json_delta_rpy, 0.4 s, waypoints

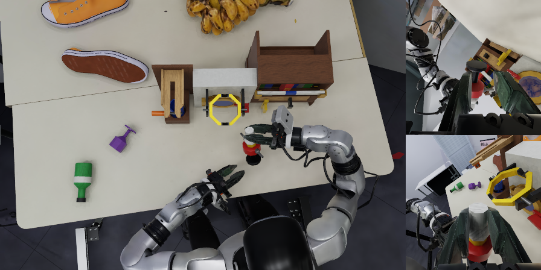R 295 -38 213, 34 90 -28, 79 -43 -43, 22. L 216 -2 114, 35 -91 -23, 69 42 -59, 31. Camera 140 118 1106, 19 -4 -98, -21 -98 0

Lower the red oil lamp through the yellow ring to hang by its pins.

{"right": {"position": {"x": 41.2, "y": 10.4, "z": 94.2}, "rotation": {"roll": -1.5, "pitch": -22.2, "yaw": -17.8}, "grip": 0.06}, "left": {"position": {"x": 0.0, "y": -0.1, "z": 0.4}, "rotation": {"roll": -0.2, "pitch": 0.1, "yaw": 0.0}, "grip": 0.38}}
